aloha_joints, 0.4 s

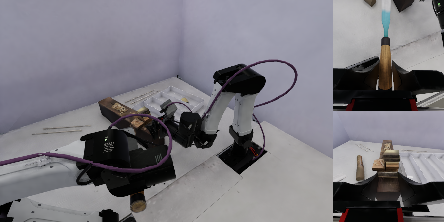R joints 69 101 26 81 57 -6, 262 -23 132, 98 21 6, 20 -98 3, 53. L joints -113 48 54 -89 -41 -90, 39 171 168, 59 -33 -74, -37 -92 12, 33. Camera -251 274 633, 65 -47 -60, -59 -81 0
[-1.966, 0.830, 0.935, -1.548, -0.722, -1.575, 0.35, 1.202, 1.765, 0.446, 1.416, 0.993, -0.111, 0.57]

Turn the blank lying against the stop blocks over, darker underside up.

[-1.966, 0.830, 0.935, -1.548, -0.722, -1.575, 0.23, 1.205, 1.769, 0.446, 1.428, 0.984, -0.113, 0.38]
